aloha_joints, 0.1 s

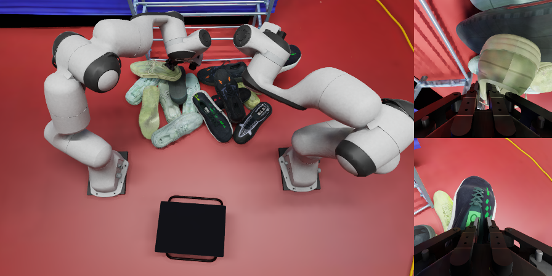R joints 12 -32 29 -146 -25 108 37, 343 -312 337, 28 -57 -78, -63 -71 30, 11. L joints -30 22 -14 -115 43 114 -12, 467 161 141, 22 54 -81, -96 26 -9, 10. Camera -317 1 1293, 32 -1 -95, -3 -100 1
[-0.528, 0.388, -0.253, -2.007, 0.744, 1.985, -0.208, 0.12, 0.209, -0.555, 0.499, -2.546, -0.438, 1.889, 0.641, 0.13]

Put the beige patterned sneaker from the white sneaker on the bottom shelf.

[-0.518, 0.279, -0.263, -2.064, 0.692, 1.958, -0.156, 0.00, 0.231, -0.532, 0.523, -2.519, -0.438, 1.895, 0.614, 0.00]
